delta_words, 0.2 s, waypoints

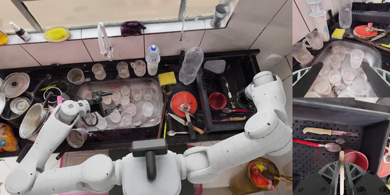R 464 1026 344, -15 99 -1, -97 -15 -17, 8. L -192 1003 366, 71 56 43, 48 7 -87, 82. Camera 1182, -1 94 35, 100 1 0

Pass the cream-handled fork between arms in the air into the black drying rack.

R right 68 down 9 away 17 tipaway 1 cw 4 tipright 5 close 8 L left 21 up 4 away 6 tipnear 4 ccw 4 tipright 1 close 1
